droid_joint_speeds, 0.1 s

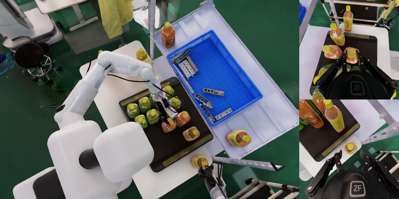R joints 130 -54 -177 45 -163 57 177, 503 -320 263, 26 34 -91, 79 -61 0, 65. L joints -110 54 100 -71 57 52 -33, 442 18 273, 11 -62 -78, -98 -20 2, 31. Camera 235 -75 1446, 13 24 -96, 89 -46 0

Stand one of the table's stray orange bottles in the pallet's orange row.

[0.00, 0.00, 0.00, 0.00, 0.00, 0.00, 0.00, 0.31, 0.22, 0.03, -0.16, 0.05, 0.23, -0.11, -0.15, 1.00]
